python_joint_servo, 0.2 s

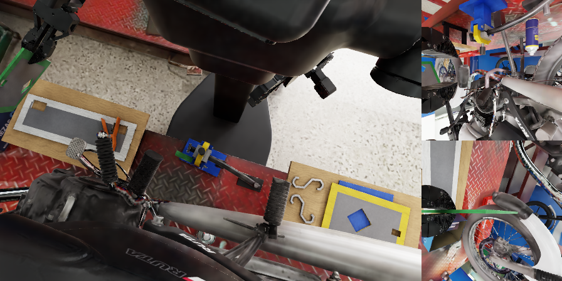R joints 99 -22 -23 -123 -15 -33 -30, 82 -497 324, 83 -42 -37, -24 -86 46, 5. L joints 35 44 -84 -96 113 -56 -69, -21 75 232, 83 -56 0, 0 0 100, 40. Camera 246 31 926, -16 -5 -99, -30 95 0
right.servo_j([1.726, -0.380, -0.403, -2.150, -0.257, -0.578, -0.528])
right.gripper.move(0.005)
left.servo_j([0.605, 0.763, -1.459, -1.677, 1.974, -0.970, -1.212])
left.gripper.move(0.040)

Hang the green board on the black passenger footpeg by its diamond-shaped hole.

right.servo_j([1.783, -0.414, -0.272, -2.203, -0.415, -0.748, -0.386])
right.gripper.move(0.000)
